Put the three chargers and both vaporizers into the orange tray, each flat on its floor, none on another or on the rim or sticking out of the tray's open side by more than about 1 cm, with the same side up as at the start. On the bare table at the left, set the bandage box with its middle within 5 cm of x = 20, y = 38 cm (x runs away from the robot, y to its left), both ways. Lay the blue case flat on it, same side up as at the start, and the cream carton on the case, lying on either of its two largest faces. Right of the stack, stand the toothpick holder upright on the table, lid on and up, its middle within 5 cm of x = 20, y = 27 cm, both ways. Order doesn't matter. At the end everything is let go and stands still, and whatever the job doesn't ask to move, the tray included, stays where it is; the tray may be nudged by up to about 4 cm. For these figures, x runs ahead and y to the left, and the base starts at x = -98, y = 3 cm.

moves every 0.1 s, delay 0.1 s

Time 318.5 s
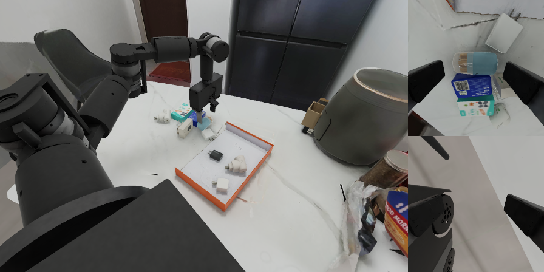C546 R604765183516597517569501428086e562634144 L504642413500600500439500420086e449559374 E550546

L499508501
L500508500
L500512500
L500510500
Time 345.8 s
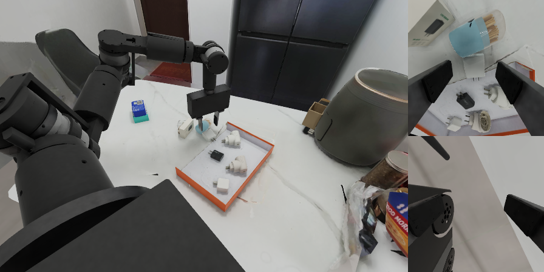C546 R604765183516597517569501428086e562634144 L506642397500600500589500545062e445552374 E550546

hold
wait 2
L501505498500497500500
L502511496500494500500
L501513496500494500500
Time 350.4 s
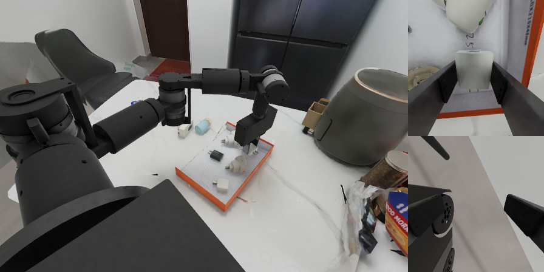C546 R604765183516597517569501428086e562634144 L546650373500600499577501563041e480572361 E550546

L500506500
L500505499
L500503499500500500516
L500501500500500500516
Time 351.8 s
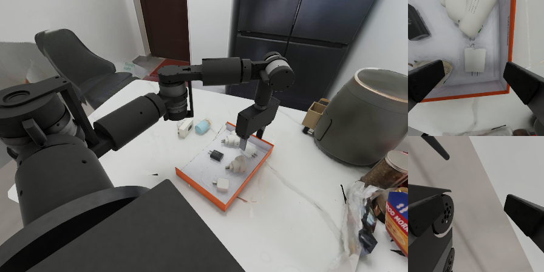C546 R604765183516597517569501428086e562634144 L546639373499600500577501563086e481567362 E550546

hold
hold
L493499506502499501500e495498503
L474498522507495505500e487493509
L449497540511490510500e477488515
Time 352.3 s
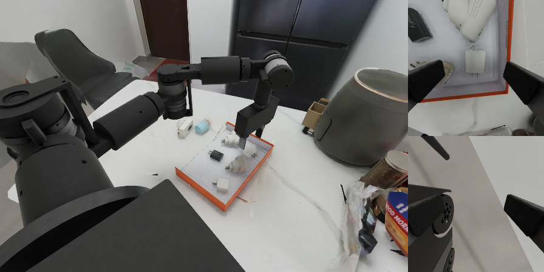C546 R604765183516597517569501428086e562634144 L543639375497600502576501565086e478566363 E550546

L427495550514486514500e467484518
L412495549515484516500e462482518
L405496541514483517500e459484516
L411496530511484516500e462487512
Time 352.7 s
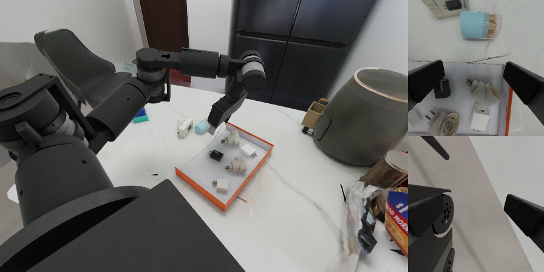C546 R604765183516597517569501428086e562634144 L510637394473594519560501580086e465560370 E550546

L428498518508488512500e469491508
L456499508505493507500e479495505
L483499503501497503500e492498502
L497499501
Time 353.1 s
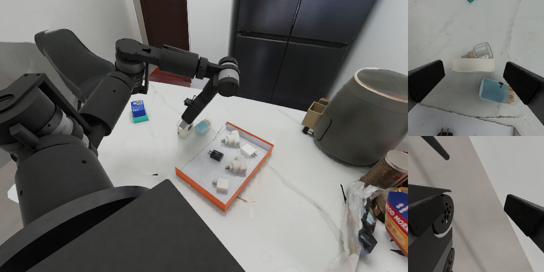C546 R604765183516597517569501428086e562634144 L485637401456587523547500588086e454557373 E550546

hold
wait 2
L499506500
L498512500
L497514500
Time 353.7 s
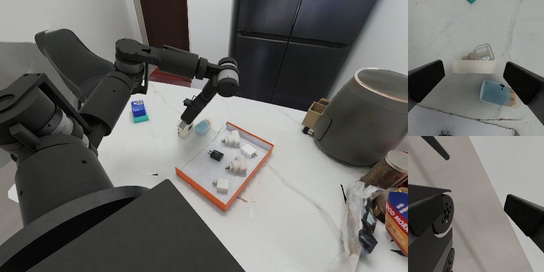C546 R604765183516597517569501428086e562634144 L484638401456587523547501588086e453557373 E550546

L498510501500499500500
L499510501
L500512500
L500512500
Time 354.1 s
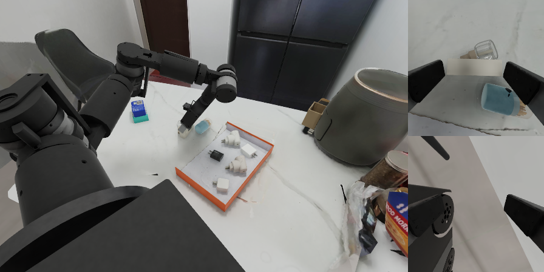C546 R604765183516597517569501428086e562634144 L483643401455587523546501589086e454559374 E550546

L500512500
L500513500
L500512500
L500506500
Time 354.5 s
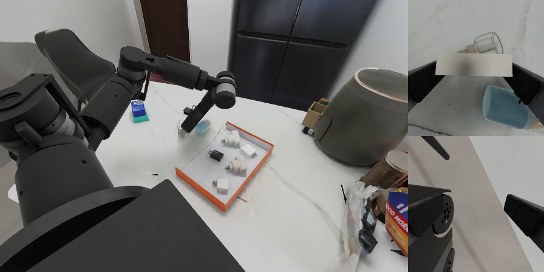C546 R604765183516597517569501428086e562634144 L483648401455587523546501589086e454562373 E550546

L500502500500500500482
L500500500500500500482
L500500500500500500492
L500500500500500500492
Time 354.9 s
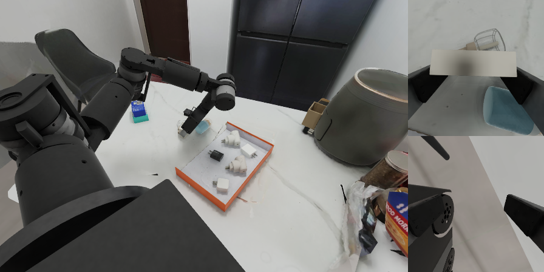C546 R604765183516597517569501428086e562634144 L483650401455587523546501589076e454562373 E550546

L500500500500500500492
L500477500
L500455500
L500471501e494492501
L500493500e497502500
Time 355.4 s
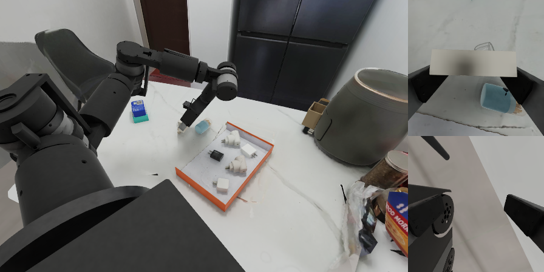C546 R604765183516597517569501428086e562634144 L483640402455586523546501589076e454558374 E550546

hold
hold
hold
L497500502499499499490e497499501
L488499505496495498490e488497502
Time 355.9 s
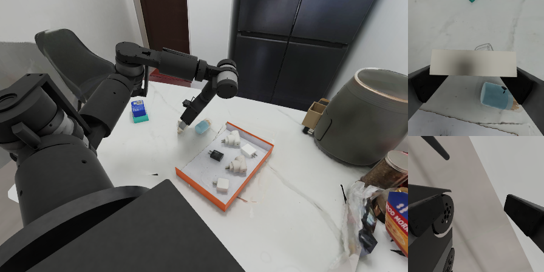C546 R604765183516597517569501428086e562634144 L483639401455587522546501589076e452558374 E550546

L476497509492491496490e478494503
L466496512489488492490e466492503
L461496512486485488490e457492501
L461496511484483482490e451494498
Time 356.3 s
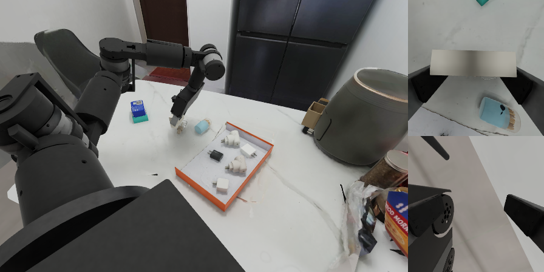C546 R604765183516597517569501428086e562634144 L472637405462592504534510594076e440556374 E550546

L464495511485482475490e444498494
L467494512488481469490e441502489
L471494515492481465490e441507484
L473492520496481462490e445514479
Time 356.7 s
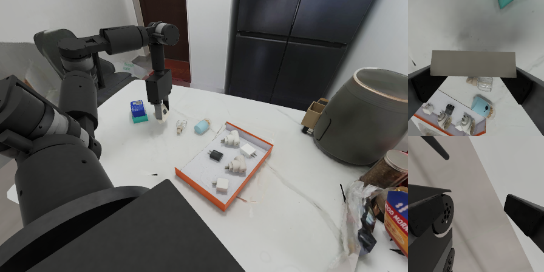C546 R604765183516597517569501428086e562634144 L458636410496598480517520596076e420555372 E550546

L473490524501480461490e449520475
L470491526506479463490e453524472
L466493526509480467490e460525471
L463495525510480471490e469528473
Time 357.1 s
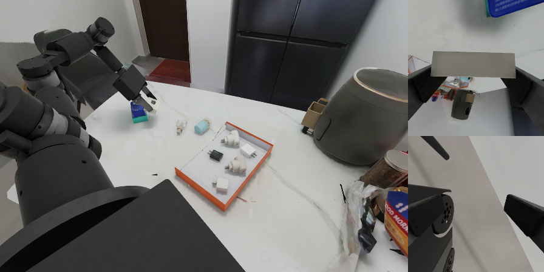C546 R604765183516597517569501428086e562634144 L444631421560580493496512599076e396564360 E550546

L467496523511481475490e476529474
L468500517510483481490e482524477
L474502511507487487490e488517483
L484502506504492493490e494510490
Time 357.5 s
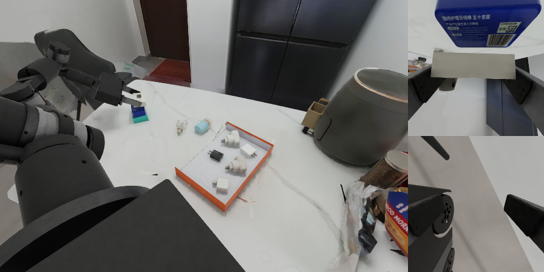C546 R604765183516597517569501428086e562634144 L430630429580556521474502597076e387574351 E550546

L495500502501497498490e498504496
hold
hold
hold
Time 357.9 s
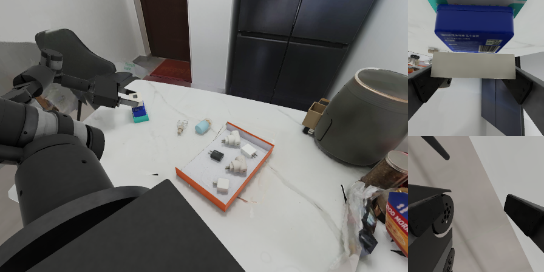C546 R604765183516597517569501428086e562634144 L426631431581551528467501594076e385577348 E550546

hold
L500506500
L500512500
L500510500
L500506500
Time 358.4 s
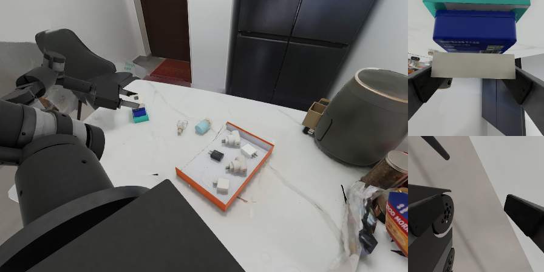C546 R604765183516597517569501428086e562634144 L426634431581551528468500595076e386577349 E550546

L500505500
L500503500500500500514
L500500501500500500511
L500500500
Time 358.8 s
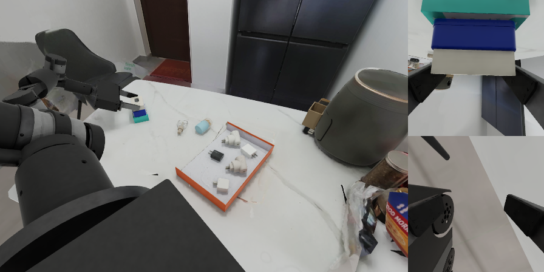C546 R604765183516597517569501428086e562634144 L426636431581551528467500594084e387578349 E550546

hold
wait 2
L501479500
L500459500
L499468500501500500478
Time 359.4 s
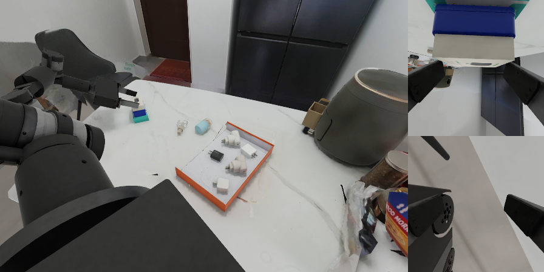C546 R604765183516597517569501428086e562634144 L426629431582550529467501594086e385577348 E550546

L500481499500501500478
L500491500500500500493
L500499500
hold
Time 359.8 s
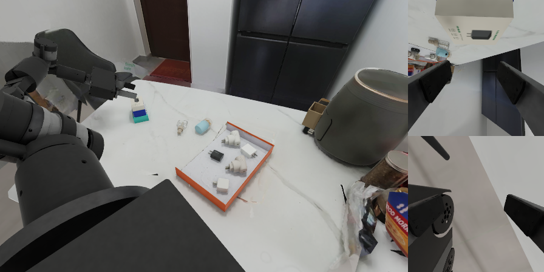C546 R604765183516597517569501428086e562634144 L426622431582550528467500594066e383574346 E550546

hold
hold
L502499500501502502500e502497503
L509498501504507506500e505493508
L519498501508514511500e510488515
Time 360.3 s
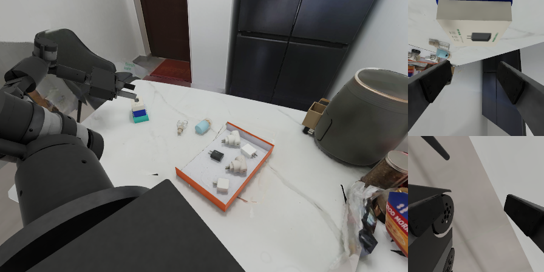C546 R604765183516597517569501428086e562634144 L427622431581552527469498595065e384573347 E550546

L528498501511520515500e515483521
L535499499514526518500e522480525
L541501497516532521500e528478528
L546505495517538523500e536478530
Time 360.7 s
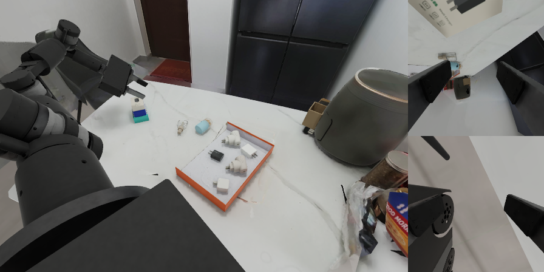C546 R604765183516597517569501428086e562634144 L438621432575564515499479598065e390567354 E550546

L550509491517542523500e543480530
L552510488517545522500e546481526
L553512486517548520500e551485524
L553515482515549519500e555490520
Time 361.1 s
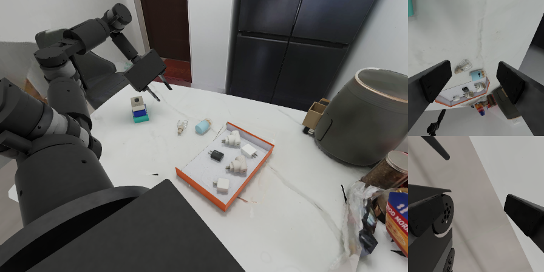C546 R604765183516597517569501428086e562634144 L462625427547588492572467561065e410558368 E550546

L551518479512549518500e557494515
L549518476510548515500e558498510
L547519474508545513500e553502505
L543518474506542512500e551504501
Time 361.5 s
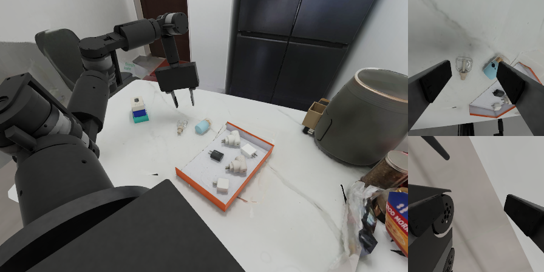C546 R604765183516597517569501428086e562634144 L484632418514598486598484489065e434556374 E550546

L536516476504536510500e544505498
L529514479503529507500e534506497
L522510483502521505500e524505497
L512506490500512503500e515503498
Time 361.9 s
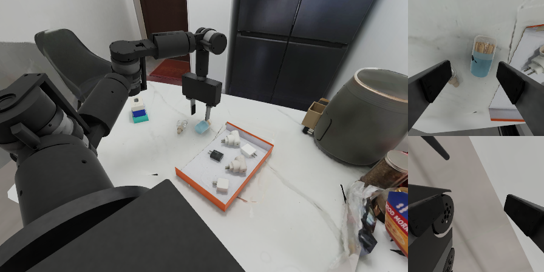C546 R604765183516597517569501428086e562634144 L498639408495599490581499441065e450558374 E550546

L505503496500505501500e506501499
hold
hold
hold
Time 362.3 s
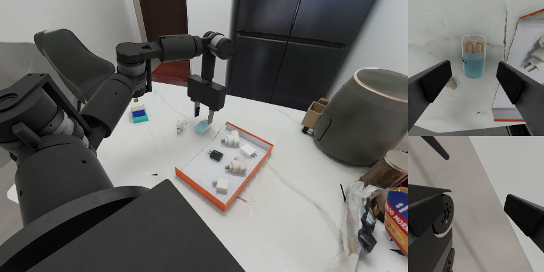C546 R604765183516597517569501428086e562634144 L501640406492599491576500435065e454558373 E550546

hold
L499506500
L498511500500499500500
L498513500
L499509500
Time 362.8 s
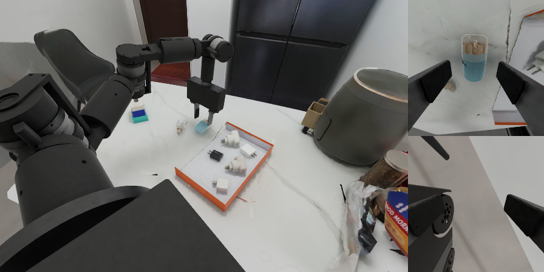C546 R604765183516597517569501428086e562634144 L500642406492599491577500436065e453559373 E550546

L500510500
L500513500
L500512499
L500511500
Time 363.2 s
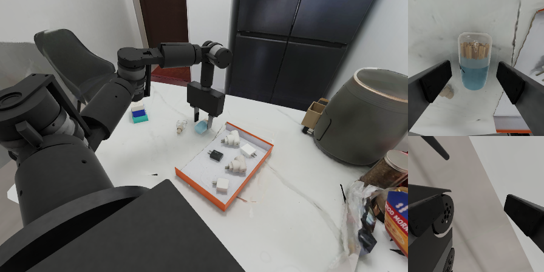C546 R604765183516597517569501428086e562634144 L500648406492599490577500436065e453562373 E550546

L500513500
L500512499
L500506500500500500469
L500501500500500500469
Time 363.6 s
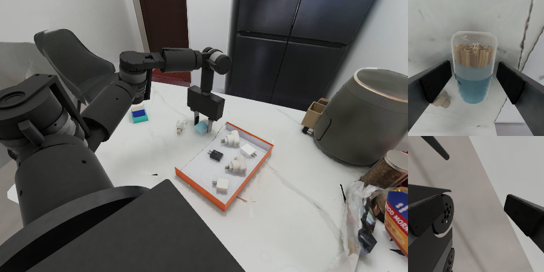C546 R604765183516597517569501428086e562634144 L500652406492599491577500436055e454564373 E550546

L500500500500500500490
L500500500500500500491
L500500500500500500491
L500485500
L500470500
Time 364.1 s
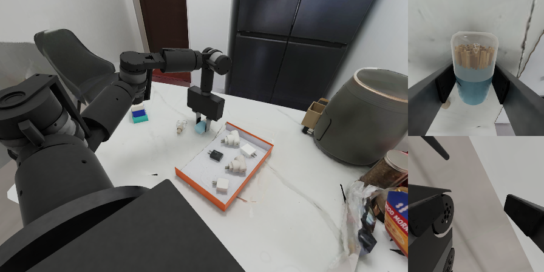C546 R604765183516597517569501428086e562634144 L500653406492599491577500436044e454564373 E550546

L501465500
L500465500
L500480501
L501495501
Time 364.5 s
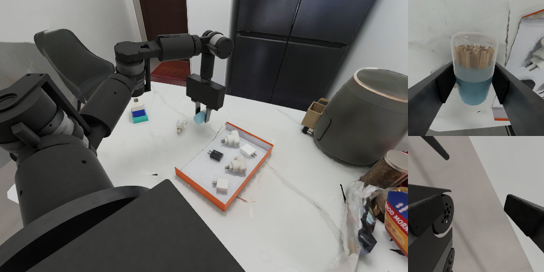C546 R604765183516597517569501428086e562634144 L500638407492599491577500436044e453558374 E550546

L500500500
hold
L498501499500500501490e501501500
L491503498501498505490e502502500
L482505498503497510490e503503500
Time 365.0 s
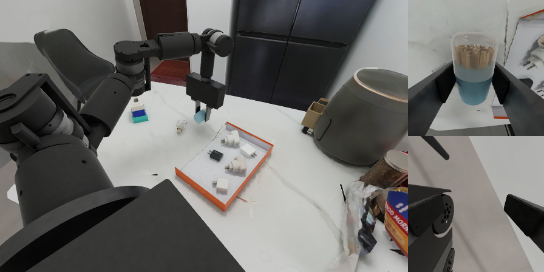C546 R604765183516597517569501428086e562634144 L499638406491599491578502437044e453558374 E550546

L475505498506496515490e503505499
L469504499509494518490e504507499
L467502502512494519490e504509499
L467497505515494520490e504510499
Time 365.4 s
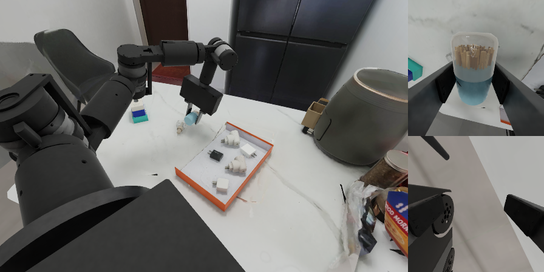C546 R604765183516597517569501428086e562634144 L487640406468595500579527445044e454560373 E550546

L469492507518494519490e505510499
L473487509522494517490e504511499
L478483511525495515490e505511498
L485480511526496513490e505511498
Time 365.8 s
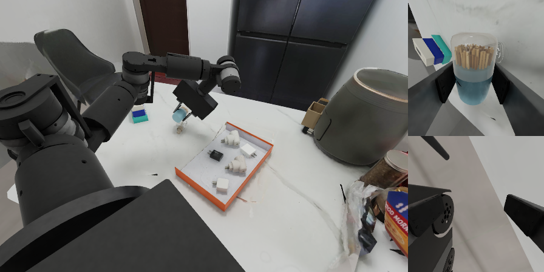C546 R604765183516597517569501428086e562634144 L474635409442579522572562467044e456565373 E550546

L491478509527497509490e505511498
L496478507527499505490e503510498
L500478506525500503490e503510498
L503480504521500501490e503509498
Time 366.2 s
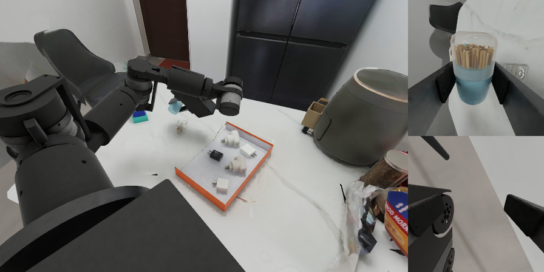C546 R604765183516597517569501428086e562634144 L471626413432557547564577500044e458569372 E550546

L504484502517501499490e502507498
L504488501513501499490e501505499
L502493500508500499490e501503499
L501498500e500500500
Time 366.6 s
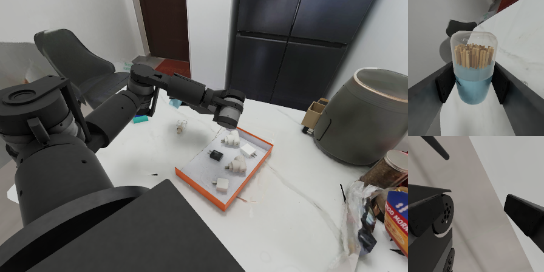C546 R604765183516597517569501428086e562634144 L472620414433544559564575517044e459572371 E550546

hold
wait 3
L499500501e498500500
L495503505503500499490e495503501
L491506510508500498490e490507501
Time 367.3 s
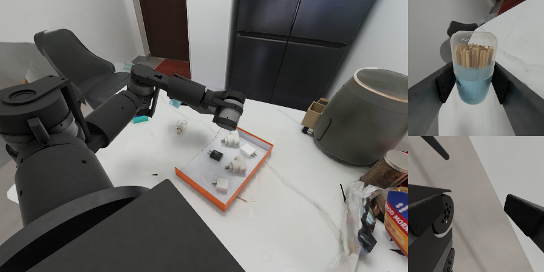C546 R604765183516597517569501428086e562634144 L472620414433543560565574519044e458573371 E550546

L487508515511501497490e486510501
L484511518514502496490e481512501
L482512519516502495490e478514501
L481512519517503494490e475515500
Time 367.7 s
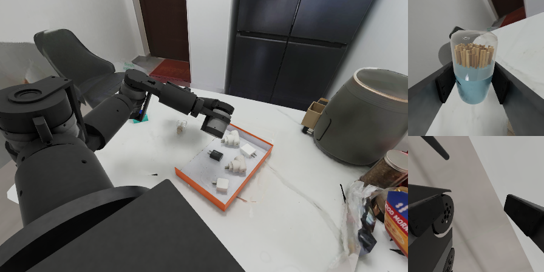C546 R604765183516597517569501428086e562634144 L466623421436535569569565531044e451577372 E550546

L479513519517506493490e470515499
L479513517517508492490e467514498
L480513513517509491490e466512496
L482513510515511491490e466510495
